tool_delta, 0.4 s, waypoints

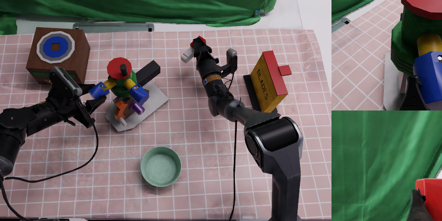R 115 808 545, -25 13 96, 20 98 -8, 42. L -171 700 325, 63 50 59, 68 2 -73, 35. Camera 912, 1 93 37, 100 -1 0

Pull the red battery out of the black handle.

R495534468478489467458 L527469548507501493465
